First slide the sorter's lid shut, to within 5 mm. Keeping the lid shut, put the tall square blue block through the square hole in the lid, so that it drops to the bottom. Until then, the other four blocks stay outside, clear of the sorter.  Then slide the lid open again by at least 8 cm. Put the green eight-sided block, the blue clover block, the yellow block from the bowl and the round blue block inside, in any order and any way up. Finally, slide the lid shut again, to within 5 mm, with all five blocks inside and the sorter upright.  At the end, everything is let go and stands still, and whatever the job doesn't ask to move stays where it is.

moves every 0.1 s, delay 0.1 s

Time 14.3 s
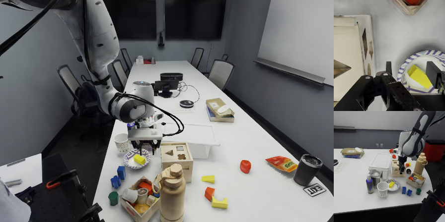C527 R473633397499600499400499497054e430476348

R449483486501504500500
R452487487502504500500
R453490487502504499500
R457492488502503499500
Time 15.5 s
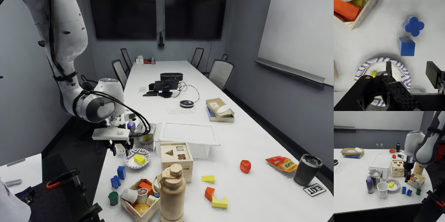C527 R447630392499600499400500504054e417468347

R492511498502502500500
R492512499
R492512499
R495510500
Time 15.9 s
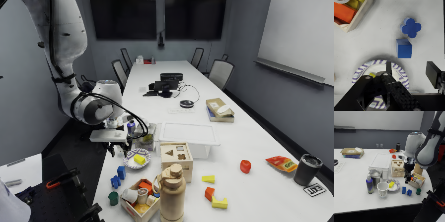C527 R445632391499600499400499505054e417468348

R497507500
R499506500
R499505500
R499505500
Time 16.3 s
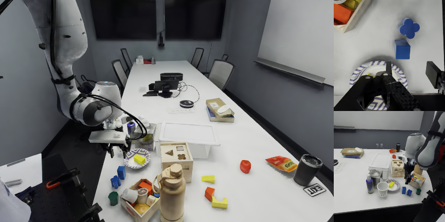C527 R444633391499600499400499505054e418469349

R499504499
R499503499
hold
hold
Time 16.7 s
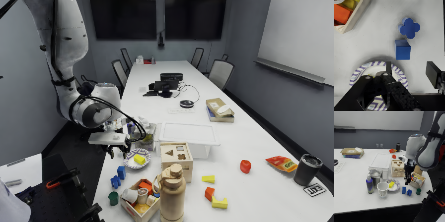C527 R444634391500600500400500506054e418470349

hold
hold
R500514500
R500528500
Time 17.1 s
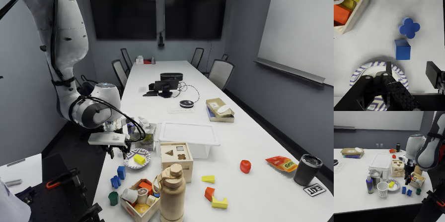C527 R444634391500600500400500506054e419470350

R500532500
R501537501
R503536503
R505533505
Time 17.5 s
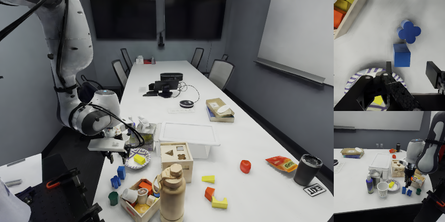C527 R443643390499600501400499506054e422476356

R505529505
R505522505
R504519505
R504515505
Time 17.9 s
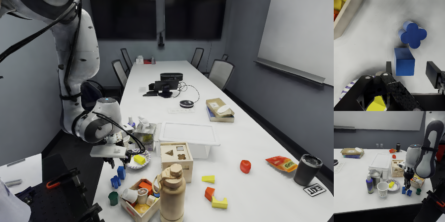C527 R443649390499600500400499506054e425482360

R504514505
R503513504
R503513504
R503514504
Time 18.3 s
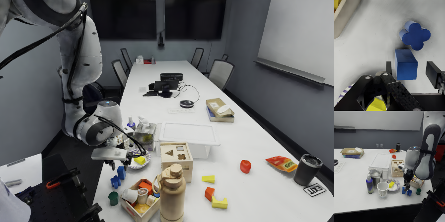C527 R443652390499600500400499506054e426485362

R503511504
R503508504
R503506504
R503504504
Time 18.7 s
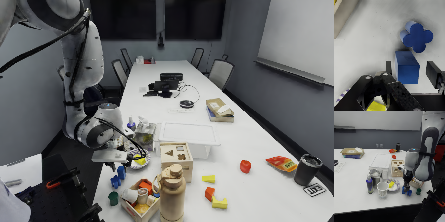C527 R443654390499600500400499506054e427487363

R503502503
R502502502
hold
hold
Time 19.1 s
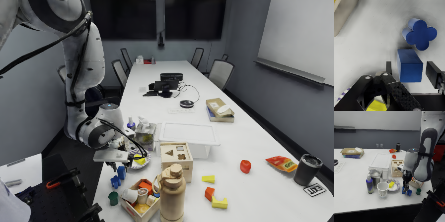C527 R444655391500600501400500506054e427488364

hold
hold
hold
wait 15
R499499499499500500460
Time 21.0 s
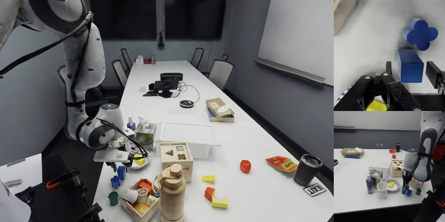C527 R444655391500600501400500505054e427488364

R499499499499500500460
R499499499500500500460
R500499500500500500460
R500498500500500500469
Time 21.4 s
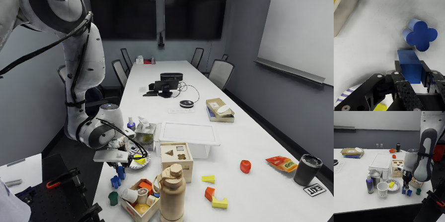C527 R444656391500600500400500505030e427488364

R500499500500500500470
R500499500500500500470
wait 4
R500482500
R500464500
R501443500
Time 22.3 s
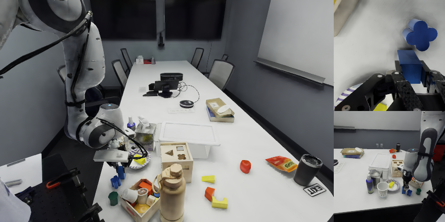C527 R444654391500600500400500505030e425484362

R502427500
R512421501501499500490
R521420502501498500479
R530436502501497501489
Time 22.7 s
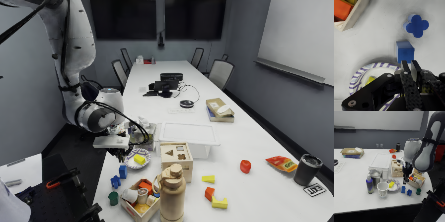C527 R448634393500600499400500505003e420472351

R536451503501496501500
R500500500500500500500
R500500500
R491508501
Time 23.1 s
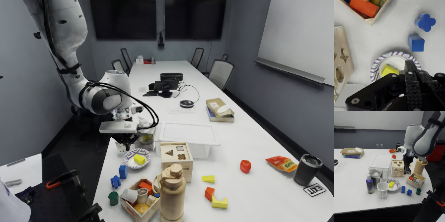C527 R455623392501600499400501504000e417464341

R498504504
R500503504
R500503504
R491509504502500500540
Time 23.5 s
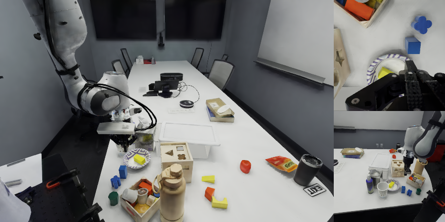C527 R453624392500600498400501504000e416465342

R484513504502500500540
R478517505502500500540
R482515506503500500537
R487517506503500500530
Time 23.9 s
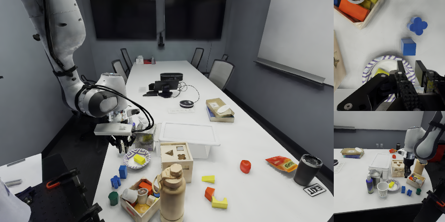C527 R449626392500600498400500504028e416465343

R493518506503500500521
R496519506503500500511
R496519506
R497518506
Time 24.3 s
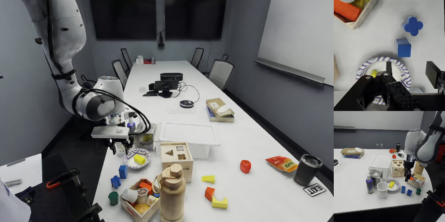C527 R446629392499600499400499504054e417467345

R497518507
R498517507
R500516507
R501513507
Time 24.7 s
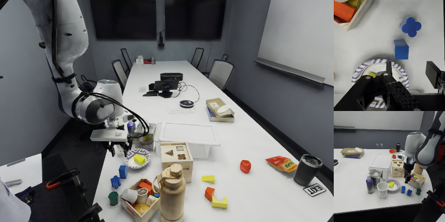C527 R445632392499600499400499504054e418468347

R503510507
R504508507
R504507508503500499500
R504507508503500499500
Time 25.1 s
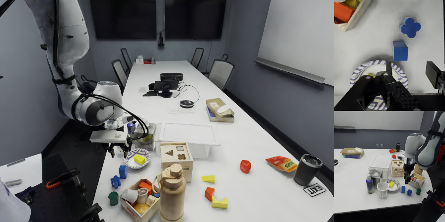C527 R445633392499600499400499504054e419469349

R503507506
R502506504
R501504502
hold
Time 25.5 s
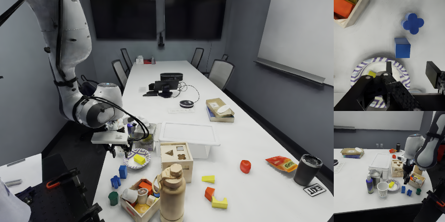C527 R445635393500600501400500504054e420471350

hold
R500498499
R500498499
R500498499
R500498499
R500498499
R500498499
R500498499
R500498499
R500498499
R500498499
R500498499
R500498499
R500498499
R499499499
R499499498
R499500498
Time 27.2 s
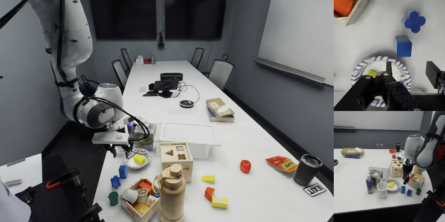C527 R446635394500600502400500504054e420471350

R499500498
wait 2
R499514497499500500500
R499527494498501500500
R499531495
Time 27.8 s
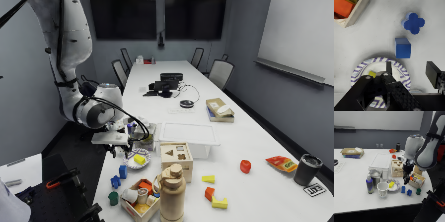C527 R446636392500600501400500504054e421472351

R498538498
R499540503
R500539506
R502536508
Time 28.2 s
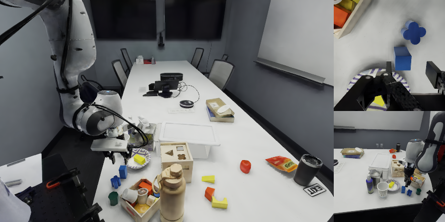C527 R444643390499600499400499504054e423476355

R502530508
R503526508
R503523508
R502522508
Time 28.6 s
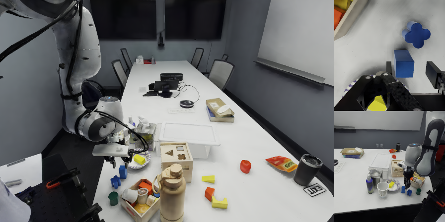C527 R445648390499600499400499504054e425481359

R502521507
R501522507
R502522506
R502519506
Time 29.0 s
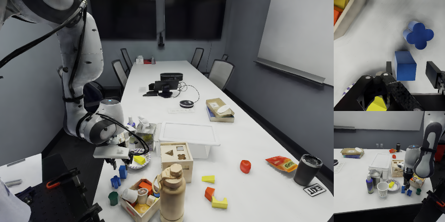C527 R445651390499600499400499504054e426483360

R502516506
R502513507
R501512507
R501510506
